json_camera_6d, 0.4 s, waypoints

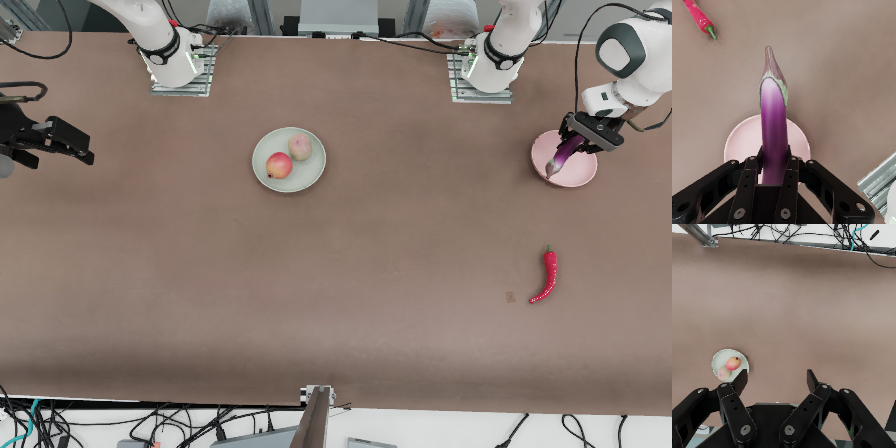R -449 -102 551, 2 27 96, -100 6 0, 89. L 654 -214 941, -5 37 93, -73 -65 22, 34. Camera 932, 0 -32 -95
{"right": {"position": [-0.449, -0.102, 0.551], "rotation": [0.060, 0.960, -0.275, -0.998, 0.063, 0.001], "gripper": 0.089}, "left": {"position": [0.654, -0.214, 0.941], "rotation": [-0.686, 0.662, -0.302, -0.725, -0.653, 0.217], "gripper": 0.034}}

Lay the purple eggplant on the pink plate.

{"right": {"position": [-0.449, -0.102, 0.551], "rotation": [0.060, 0.960, -0.275, -0.998, 0.063, 0.001], "gripper": 0.089}, "left": {"position": [0.661, -0.212, 0.943], "rotation": [-0.701, 0.646, -0.302, -0.710, -0.669, 0.218], "gripper": 0.000}}
